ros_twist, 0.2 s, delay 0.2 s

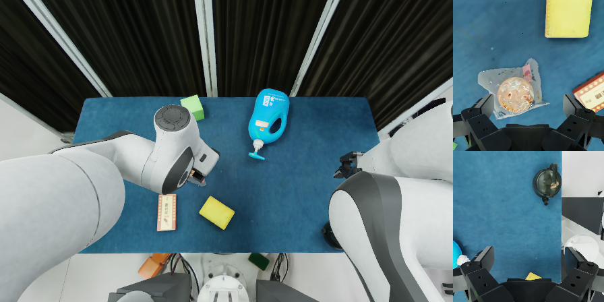R 330 -248 301, 0 1 -100, -100 -2 0, 85. L 432 124 100, 1 1 -100, -88 47 -1, 85. Camera 193 1 835, 39 3 -92, 7 -100 0

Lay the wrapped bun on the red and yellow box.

right_twist: {linear: {x: 0.000, y: 0.000, z: 0.000}, angular: {x: 0.00, y: 0.00, z: 0.00}}
right_gripper: {position: 0.085}
left_twist: {linear: {x: 0.026, y: 0.018, z: -0.029}, angular: {x: 0.00, y: 0.00, z: 0.00}}
left_gripper: {position: 0.085}
